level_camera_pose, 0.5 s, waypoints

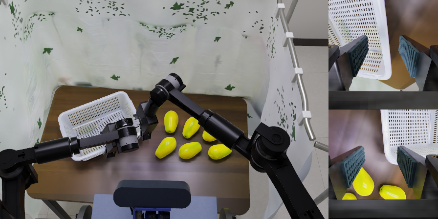R -104 1237 675, -24 96 15, -35 -23 91, 45. L -251 1291 628, -34 92 20, 28 30 -91, 43. Camera 1434, 0 85 53, 100 0 0
R474809419476596515465477591045 L437823407466592520528530409043

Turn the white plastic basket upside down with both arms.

R462822414461592510476480595044 L426822404461592502542520412042
